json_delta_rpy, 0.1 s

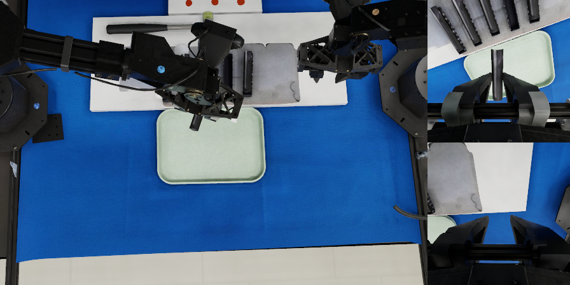R 22 -235 97, -4 0 -100, -7 -100 1, 36. L -44 26 131, 8 -2 -100, -34 -94 -1, 16. Camera -268 10 925, 19 -1 -98, -4 -100 0

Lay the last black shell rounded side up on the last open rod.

{"left": {"position": {"x": 7.4, "y": -2.6, "z": -3.7}, "rotation": {"roll": -0.2, "pitch": -0.1, "yaw": 2.5}, "grip": 0.01}}
